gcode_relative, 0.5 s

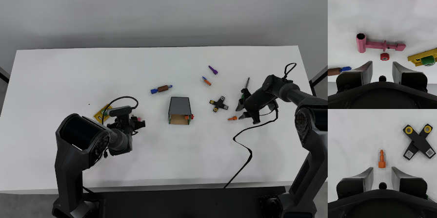R 364 -261 53, -6 26 -96, 98 19 -1, 29. L 351 200 54, 68 6 -73, -8 100 0, 34. Camera 20 38 954, 38 2 -93, -1 -100 -2

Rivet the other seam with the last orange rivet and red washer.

T1 G91 G1 X0.0 Y0.0 Z0.0 A0.0 B0.0 C0.0 S28.9
T2 G91 G1 X11.4 Y5.8 Z-12.3 A0.3 B0.4 C-0.7 S35.1
